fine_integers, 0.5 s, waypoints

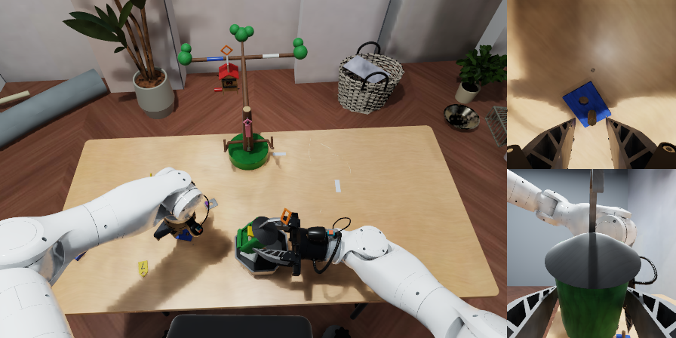R 361 -15 192, 2 98 20, 100 -2 0, 56. L 460 204 32, 11 14 -98, -76 65 0, 27. Camera 5 -15 974, 57 1 -82, 1 -100 -1
36110,-1453,19179,-10733,-10515,-13136,5584,45952,20414,3169,-12424,27076,1135,2658

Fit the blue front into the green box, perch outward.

36114,-1456,19177,-10732,-10499,-13142,1553,45899,20453,2397,-12412,27089,1137,0
